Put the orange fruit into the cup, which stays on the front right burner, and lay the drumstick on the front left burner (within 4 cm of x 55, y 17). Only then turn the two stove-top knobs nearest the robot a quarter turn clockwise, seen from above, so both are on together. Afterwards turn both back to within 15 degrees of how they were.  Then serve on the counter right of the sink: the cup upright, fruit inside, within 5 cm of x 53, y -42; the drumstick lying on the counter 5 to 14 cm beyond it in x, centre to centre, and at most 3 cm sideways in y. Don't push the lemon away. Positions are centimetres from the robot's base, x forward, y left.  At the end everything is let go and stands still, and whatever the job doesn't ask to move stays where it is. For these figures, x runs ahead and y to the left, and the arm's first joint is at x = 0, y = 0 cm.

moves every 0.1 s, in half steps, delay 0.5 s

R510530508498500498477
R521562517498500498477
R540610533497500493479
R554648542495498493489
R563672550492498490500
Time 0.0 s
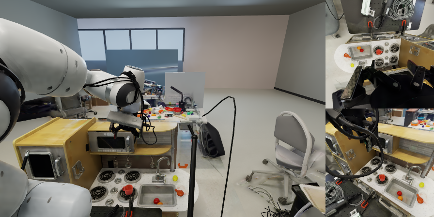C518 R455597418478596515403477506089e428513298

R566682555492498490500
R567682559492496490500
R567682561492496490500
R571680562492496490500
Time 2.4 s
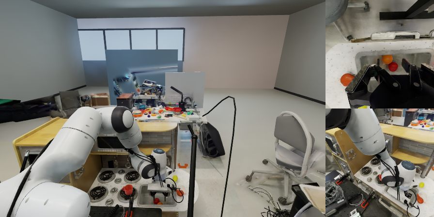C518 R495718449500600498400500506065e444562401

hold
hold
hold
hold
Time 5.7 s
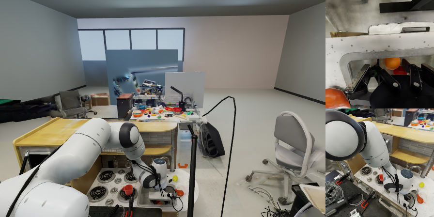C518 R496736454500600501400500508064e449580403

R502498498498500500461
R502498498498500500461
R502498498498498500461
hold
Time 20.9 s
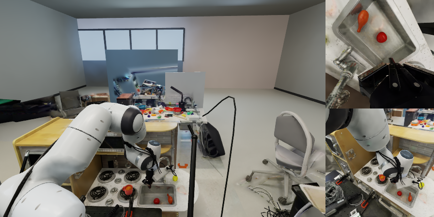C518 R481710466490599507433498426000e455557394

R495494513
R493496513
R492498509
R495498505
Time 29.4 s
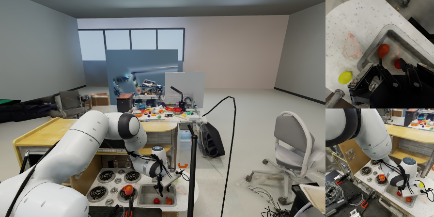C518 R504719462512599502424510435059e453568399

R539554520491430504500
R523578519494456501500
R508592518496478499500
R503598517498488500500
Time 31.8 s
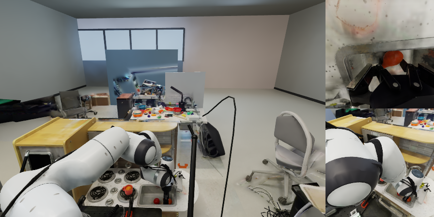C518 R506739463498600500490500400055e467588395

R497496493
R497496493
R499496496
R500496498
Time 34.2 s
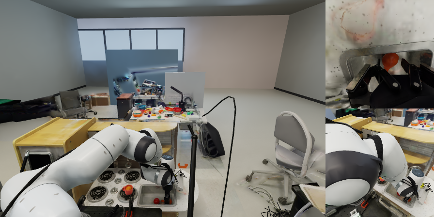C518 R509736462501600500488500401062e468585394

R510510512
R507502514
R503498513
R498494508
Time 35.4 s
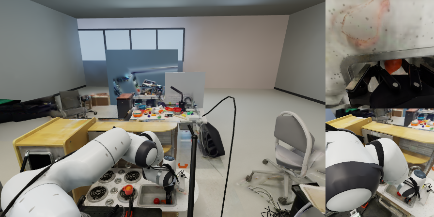C518 R511739463500600500488500401062e469590394

R497498495
R497498495
R499498496
R498498498
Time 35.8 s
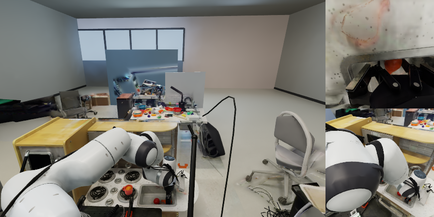C518 R510739463500600499488499401062e469589394

R498496498
R500496498
R500496500
R500496500
R500496500
R500496500500500500460
R500496500500500500460
R500498500500500500460
R500498500500500500460
R500500500500500500460
R500500500500500500460
R500502500500500500460
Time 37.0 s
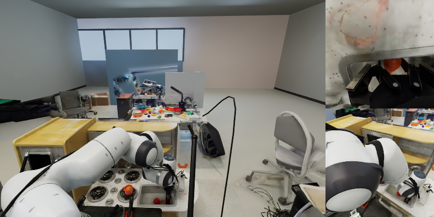C518 R510738463500600499488499401047e469589394

hold
hold
hold
hold
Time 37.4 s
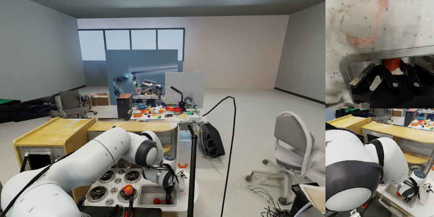C518 R510738463500600499488499401044e469588394

R500490500
R498478500
R496468501
R494460501
R494468499
R495480497
R495490495
R495496495
R497500497
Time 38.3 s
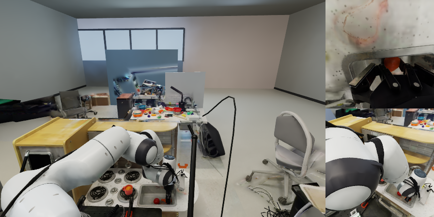C518 R510735463500600500488500401044e469587394

hold
hold
hold
hold
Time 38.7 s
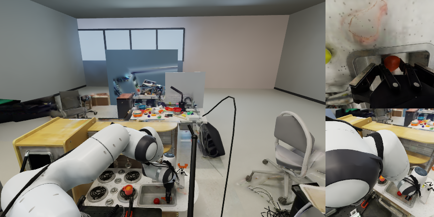C518 R510733463500600499489499401044e469584394

R500464502
R500430502
R498378500
R495336497
R458324487499504506490
R423328476498506510490
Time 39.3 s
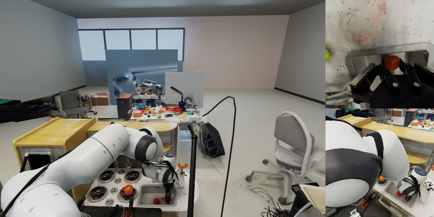C518 R510732463500600500489499401044e469580393

R371378464497510514490
R335426459497512516490
R315470457498512518490
R312494462499514516490
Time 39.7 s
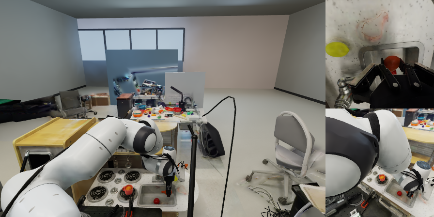C518 R510714466500600501489501401044e467569391

R318504471501514515490
R324504481503516515490
R328502492505516515490
R331500499505516515490
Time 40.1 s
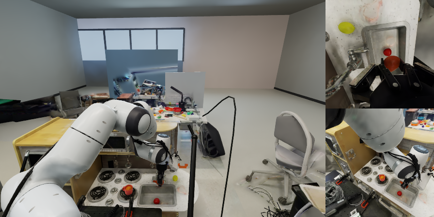C518 R485699462490600501486500401044e461550387

R331498507505516513490
R332500513505516513490
R330500521505516513490
R331502527505516515490
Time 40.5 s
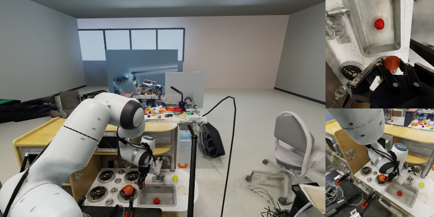C518 R455700459481598503481499402044e455546387

R331508534505518515490
R330516539507518516490
R344544540507518516490
R356568541505516515490
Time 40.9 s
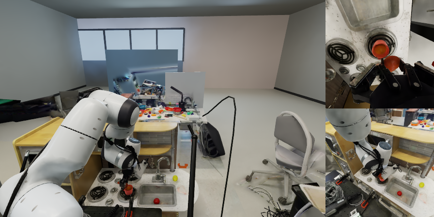C518 R428700459473596506476499403044e450545389

R404590537504514511490
R445602539503512507490
R479594541503510505490
R498584540502510502490
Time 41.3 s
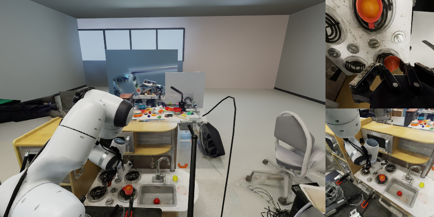C518 R404699461467594509472500404044e445548393

R506562540502508500490
R506542538504504501490
R505528536
R503522533
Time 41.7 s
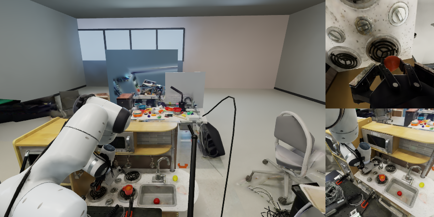C518 R391709461463592511469499405044e442556398

R504520529
R504520529
R503520525
R503518517
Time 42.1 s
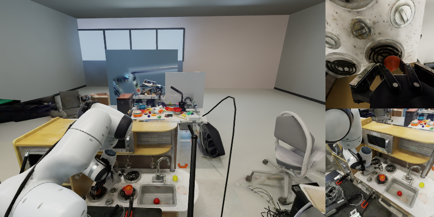C518 R391714462462592511467497406044e443562401

R502512509
R501506504
hold
R500494500
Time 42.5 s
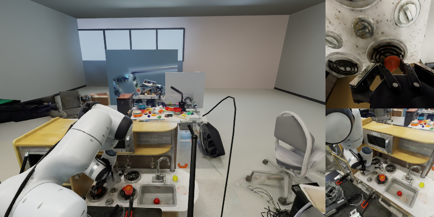C518 R392715465462592513466499406044e443564401

R500494498
R501494496
R503494497
R503494497
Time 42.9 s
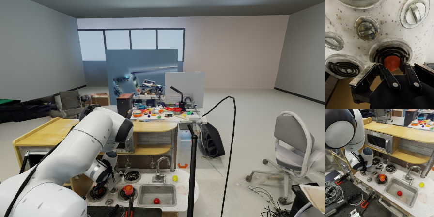C518 R392717466462592513466500406044e443566402

R503494497
R503494497
R503494497
R503494497498502500520
R501496494498502500520
R501496494498502500520
R500498492498500500513
R499498494498500500505
R499500494
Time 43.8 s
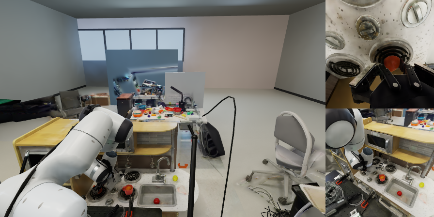C518 R392717467462592513467500406044e443566402

hold
hold
hold
hold
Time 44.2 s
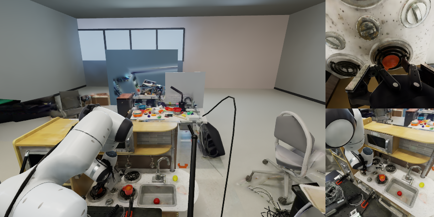C518 R392716466463592513466500406063e443566402

hold
hold
R509466498
R520434494
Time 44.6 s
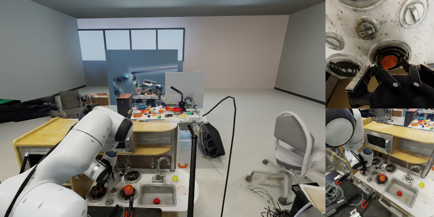C518 R392716466463592513466499406063e443564402

R546406475496482489500
R571390454494464480500
R585432438493442468471
R591480427495426458471
R581528425498418453473
R568560429502414451483
R549574443504428462493
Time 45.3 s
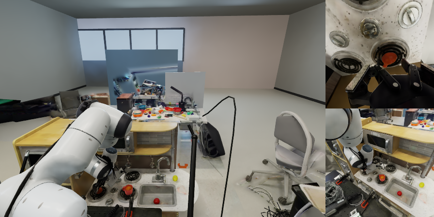C518 R396708465465593510471499404063e441557399

R535574460506440473500
R518570481507460485500
R511572494505474495500
R506558501504484501500
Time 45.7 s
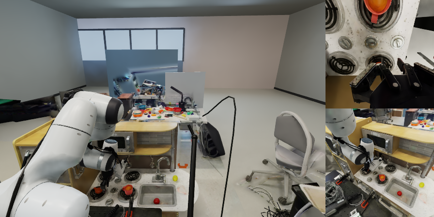C518 R411706455487599498507499400034e432547395

R503546507503488503500
R499534512503490503500
R497528516503490503500
R495526515503490503500
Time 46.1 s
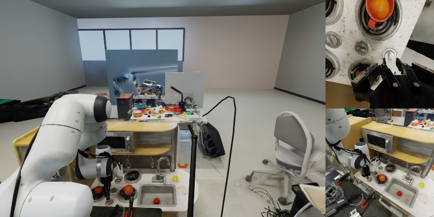C518 R415714449500600498527498404034e422549397

R495526513503490503500
R496526509503494503500
R497522505
R497514503
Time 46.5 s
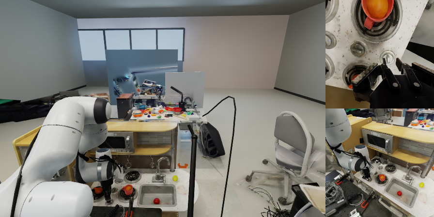C518 R416715448501600498528498404034e422551399

R500504502
R500496502
R498492502
R496494499
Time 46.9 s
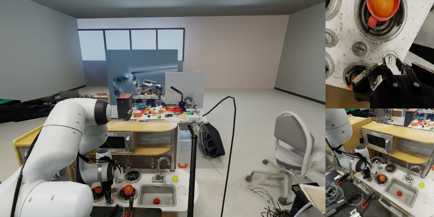C518 R415719449500600500532500405034e422553400

R496494499
R497494497
R499494496
R501494496
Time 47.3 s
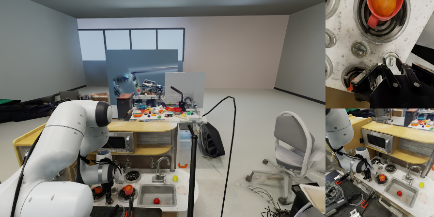C518 R416719450500600500532500405034e422555400

R501494496
R501494496
R501494496498500500466
R501494496498500500466
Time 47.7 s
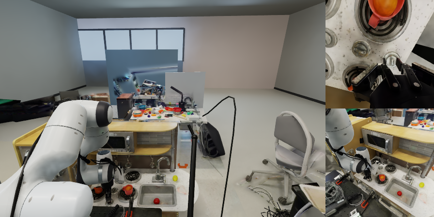C518 R415719450499600500532500405034e423555400

R501496496498500500468
R501496494498500500478
R498496498500500500487
R497496503500500500493
R497496503500500500493
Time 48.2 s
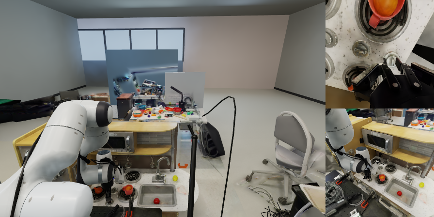C518 R415719450499600500532501405022e423555400

R497496503500500500493
R497496503
R497496503
R497496503
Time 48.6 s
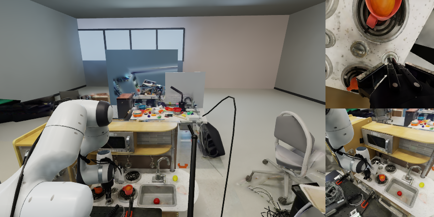C518 R415719449500600499532499405007e423554400

R497496503
R497496503500530500493
R497496503498560500493
R498496502496600499493
R498494502494628499493
R498494502492644498493
R496494501492654498493
R495494503492650498493
R495492503492644500493
R497492503494618501493
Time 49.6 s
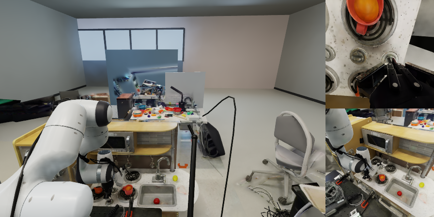C518 R415719449498600498493498400007e421554400

R497492503496596501493
R497492503496562499493
R497492503498536500493
R497492503498520500527
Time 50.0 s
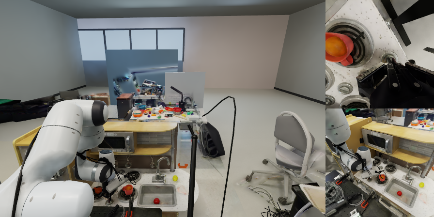C518 R415719449495600497427494432008e418554400

R497492503498514500526
R497492503498510500526
R502500498498510498516
R508510493498506498508
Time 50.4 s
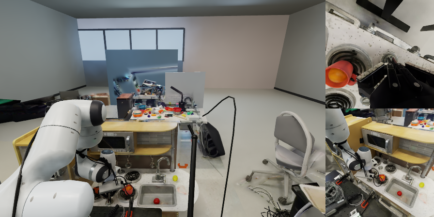C518 R415719449493600497407492463008e416554400

R513516488499504496500
R513516488
R512516490
R507512495
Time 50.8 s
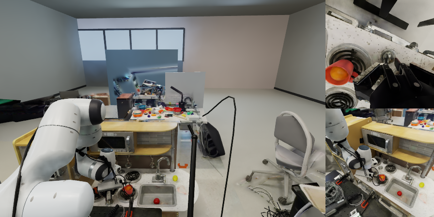C518 R413716451492600498406491466034e415553399

R502508498
R501504504
R500502508
R500476518502506500500
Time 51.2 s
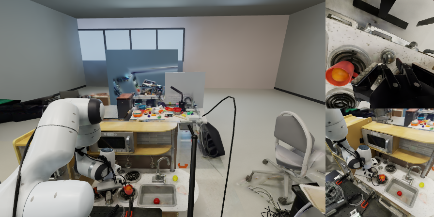C518 R415717449493600497406492468034e415553399

R500452531502512502500
R500454567505530507500
R498458598506546511500
R497470612505552513500
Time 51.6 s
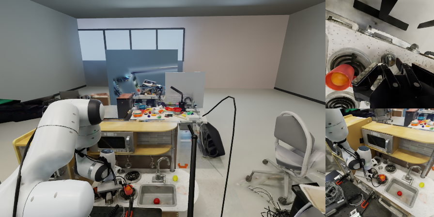C518 R415718449493600497406493468034e414553399

R500484615505554515500
R501508592503544513500
R502530568502532511500
R502550539500520508500
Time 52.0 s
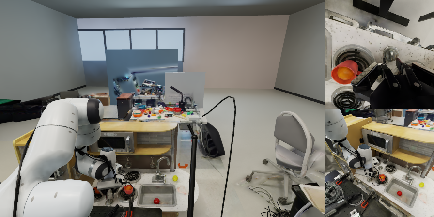C518 R416713458492600502402493483034e414553399

R499558522499510506500
R497544516499506506500
R495528515
R493512515
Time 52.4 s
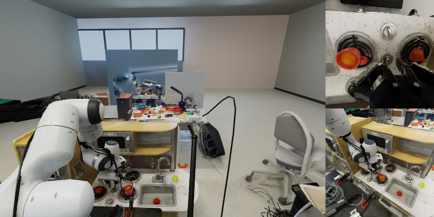C518 R416711470489599508401489503034e415555400

R493502515
R495498515
R495498513
R498500510
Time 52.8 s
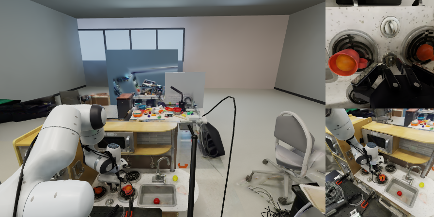C518 R417718471489599507401488507034e415560402

R499502504
hold
R498504500
R496502499
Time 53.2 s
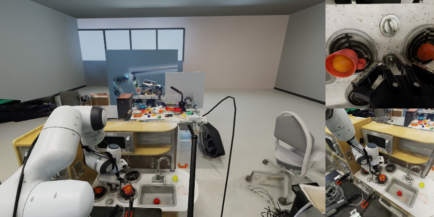C518 R416718473488599508401487508034e415561403

hold
hold
hold
hold
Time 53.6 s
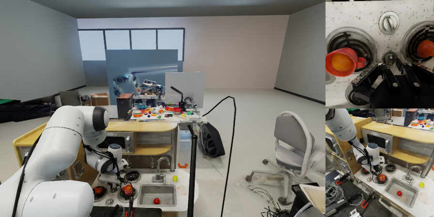C518 R416718473486599508401486509034e417562403

R500498498498496498466
R500498498498498498466
R500498498498498498469
R501500496498498500478
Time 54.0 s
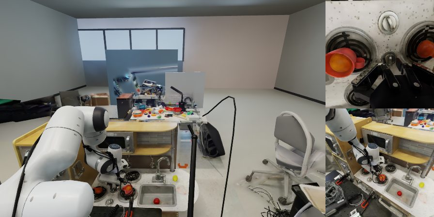C518 R416719473486599508401486509034e417562403

R503500497498500500487
R498498498500500500492
R498498498500500500492
R498498498500500500492
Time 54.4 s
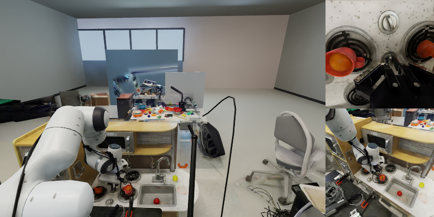C518 R416719474487599508401486508010e417562403

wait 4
R499498496496530499492
R499498496492560498492
R499498496486600499492
R499498496481626502492
R499498494480644506492
R499498494479652510492
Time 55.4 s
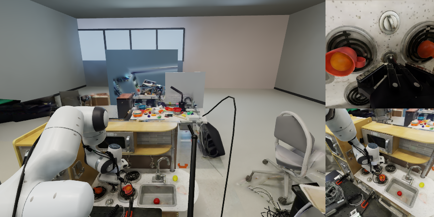C518 R416719473487599508401486510008e415562403

R499498494483650515492
R499498496486646517493
R499498496488620516493
R499498496493596515493
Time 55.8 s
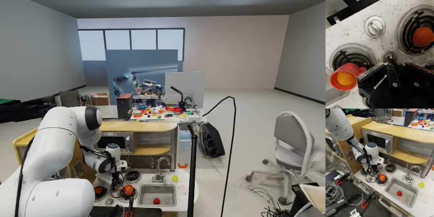C518 R416719473491599507421489560008e408563402

R499498496496562511493
R498498498496538507493
R498498498497522505493
R498498498499514504493
